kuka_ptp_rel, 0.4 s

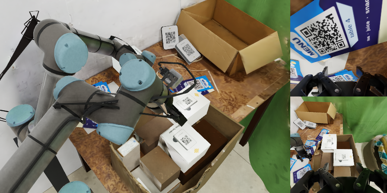R joints -71 -55 -111 -77 83 -164, 379 -269 431, 47 2 -88, 2 -100 -1, 88. L joints -86 -120 -101 -86 90 -181, 442 116 18, -59 -5 -81, 9 -100 0, 88. Camera -18 -615 1126, 41 50 -76, 77 -63 0

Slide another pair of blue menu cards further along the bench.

L: PTP_REL {A1 -0.22, A2 -0.18, A3 -0.35, A4 0.52, A5 -0.14, A6 -0.17}
